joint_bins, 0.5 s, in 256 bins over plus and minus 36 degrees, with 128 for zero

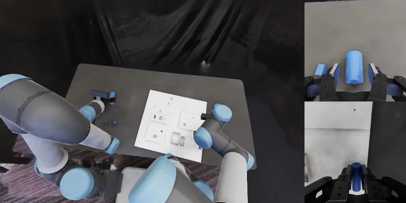R joints -217 -103 146 -123 -96 -30, 263 -313 51, -20 2 -98, -11 -99 0, 14. L joints -203 -68 153 -218 -78 -12, 474 253 62, 70 -7 -71, -9 -100 0, 44. Camera 40 -42 951, 44 3 -90, 10 -100 2

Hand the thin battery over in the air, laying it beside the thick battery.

144 136 114 131 135 171 0 128 128 128 128 128 128 133
